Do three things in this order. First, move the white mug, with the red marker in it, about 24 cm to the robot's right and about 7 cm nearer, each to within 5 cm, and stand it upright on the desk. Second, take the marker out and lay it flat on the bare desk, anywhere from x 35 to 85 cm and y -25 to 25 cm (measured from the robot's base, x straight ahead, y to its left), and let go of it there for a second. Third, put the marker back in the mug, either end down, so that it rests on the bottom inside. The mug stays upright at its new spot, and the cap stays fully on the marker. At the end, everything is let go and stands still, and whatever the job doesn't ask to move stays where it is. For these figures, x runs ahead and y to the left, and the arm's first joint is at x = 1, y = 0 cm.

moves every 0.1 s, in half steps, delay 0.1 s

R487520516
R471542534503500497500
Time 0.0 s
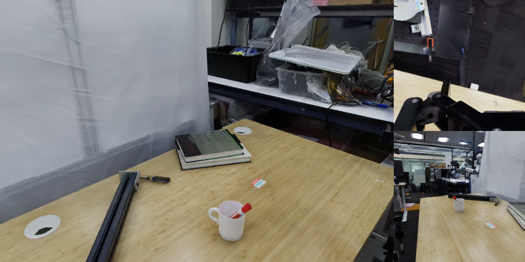C525 R576521325516593467449479417088e678461316

R458560550
R461556549503498497500
R459560554503496497500
R457560558505496498500
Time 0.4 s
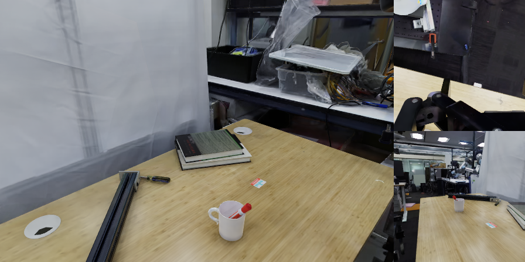C525 R572528329517593468448481417088e674460318

R453564563507496499500
R461550553507498499500
R459552554505496498500
R455554557507496499500
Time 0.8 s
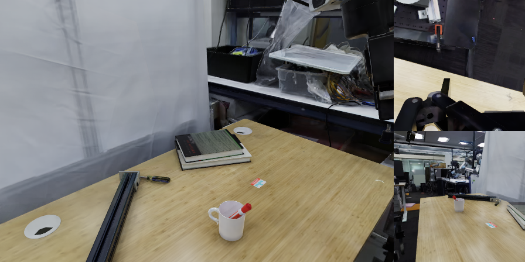C525 R566538337520593469448483416088e665457322

R448558563507496499500
R455546553505496498500
R452548554505496498500
R449550557505496498500
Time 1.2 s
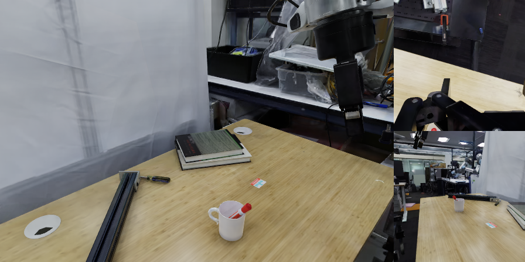C525 R561547344521593471449486415088e656457326

R446556564507496499500
R455546553505496498500
R452550554505496498500
R449552557505496498500
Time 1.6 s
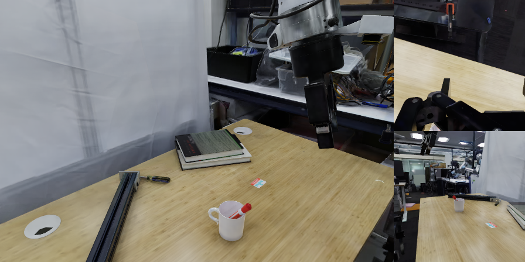C525 R555555350523594473449489415088e648457331

R444558564507496499500
R452546554505496498500
R451550556505496498500
R448554559505496498500
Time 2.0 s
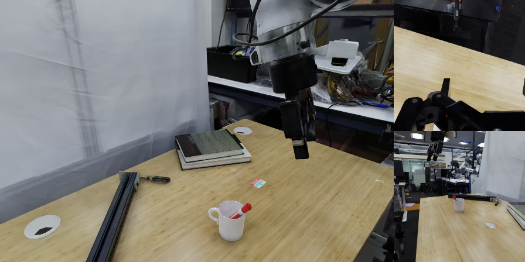C525 R549563357525594476449491414088e639458336

R444560564507494499500
R452548554504496500500
R452552554504496500500
R451556558504496500500
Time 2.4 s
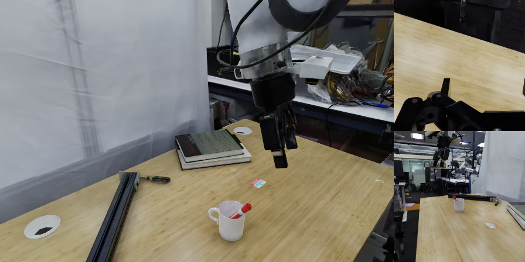C525 R544571363527594478450494414088e630461341

R446562564505496498500
R454550555
R451556556
R451560558504496500500
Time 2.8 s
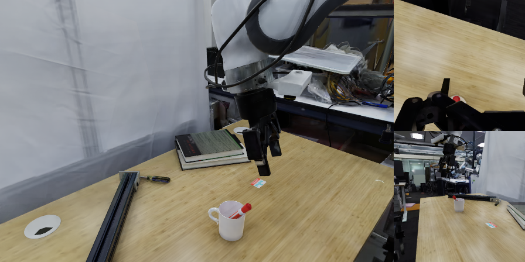C525 R538579370528594479450496413088e621465346

R447566563505496498500
R455554553504496500500
R456560551
R455566553504498500500
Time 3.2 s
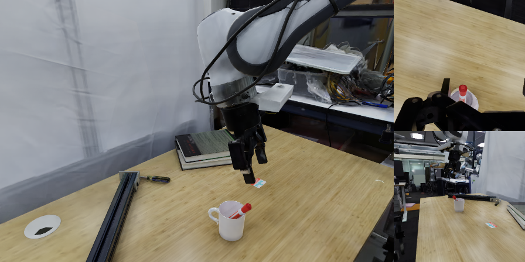C525 R533588376529594481451498413088e613471351

R454570555
R459562548
R464560541
R469552535
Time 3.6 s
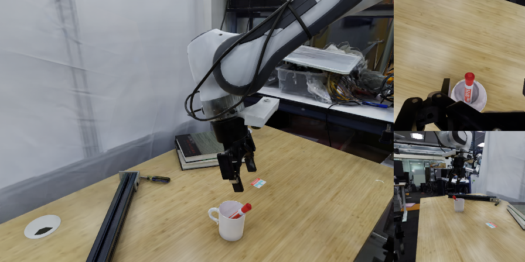C525 R529598381530593481450499413088e607476355

R475546531
R478538528
R481532527
R482526523504496502500
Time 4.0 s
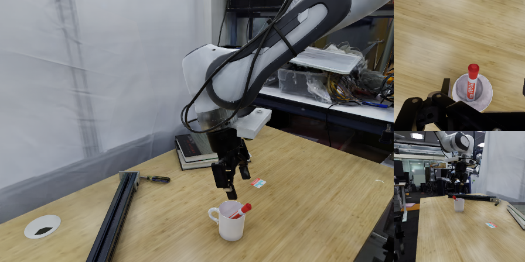C525 R527604383530593481450499413088e603481358

R485522522504496502500
R485520522504496502500
R485520520
R485520520
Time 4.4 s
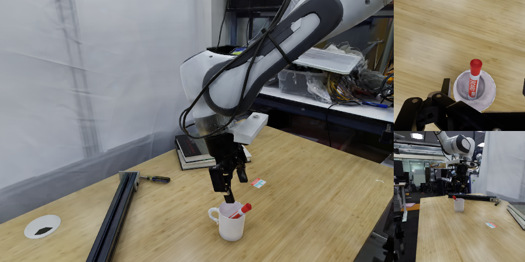C525 R526607384531593481450499413088e601483359

R488518519
R489512517
R491506518
R491502516
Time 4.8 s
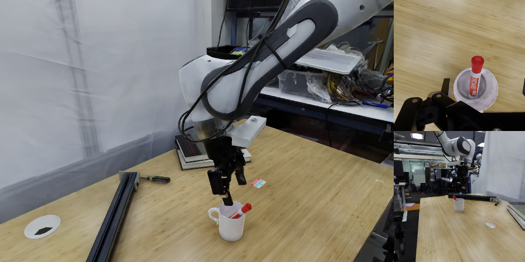C525 R525609385531593481450499413088e600484360

R491502516
R492502514
R493502512
R495502507
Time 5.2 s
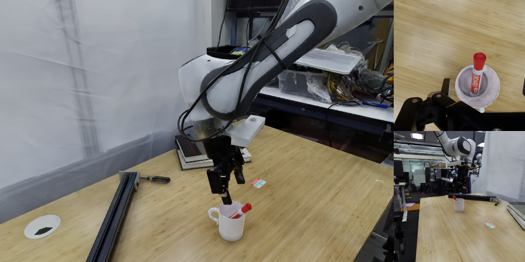C525 R524609386530594483451500413088e600485360

R497502503
hold
hold
hold
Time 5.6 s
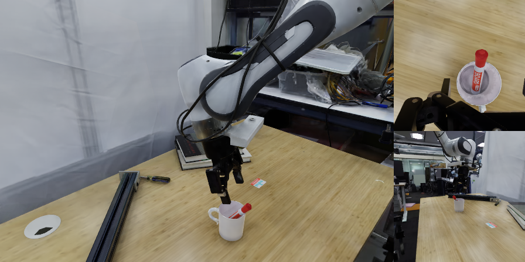C525 R524610387530594483452500412088e600485360

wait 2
R501528503
R499552502500498500500
R498568504
R499560502
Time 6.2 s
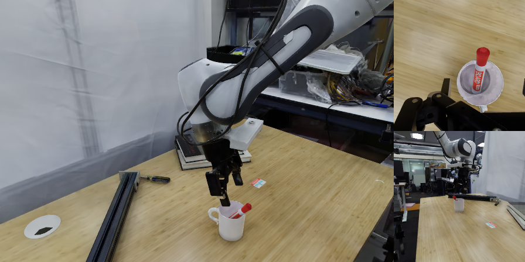C525 R524613387530594484452500412088e599486360

R499552502
R497540501
R497532501
R497528501
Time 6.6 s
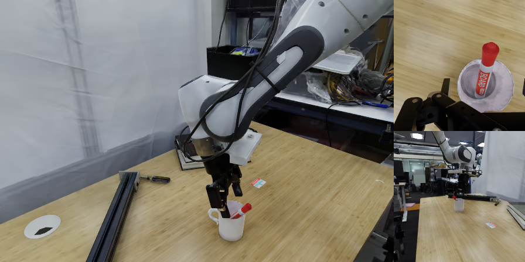C525 R524622387530594484452500412088e596491362

R497524501
R498520499
R498520499
R498520499
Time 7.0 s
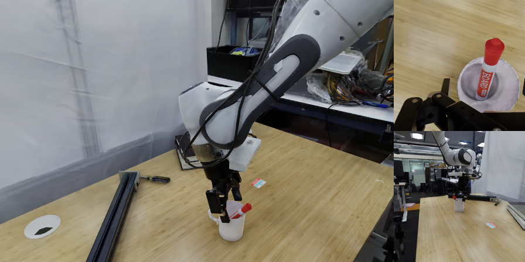C525 R524626387530594484453500412088e595493362

R498518499
R498512499
R497506501
hold
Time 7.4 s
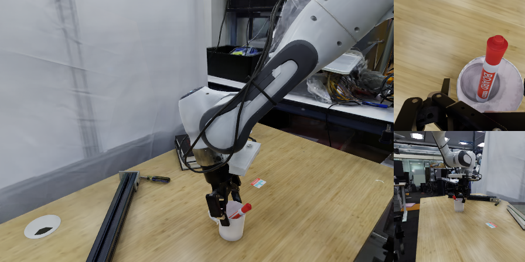C525 R524628387530594484453500412088e594494363

hold
hold
hold
hold
R503500499500498500460
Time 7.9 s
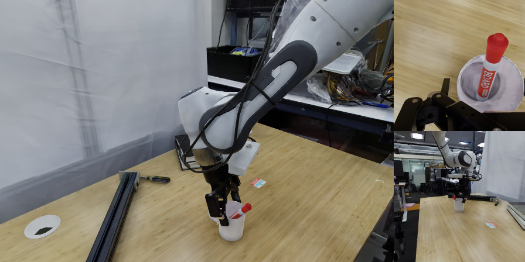C525 R524628388530594484453500412088e594494363

R503500499500498500460
R501500498500500500460
R501500498500500500460
R503500499500500500460
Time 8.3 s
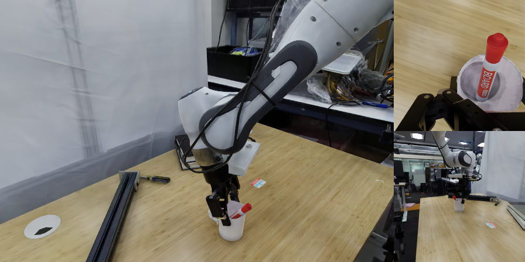C525 R524628388530594484453500412072e594494363

R503500499500500500460
R503500499500500500460
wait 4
R511466505
R519432512
R543424528
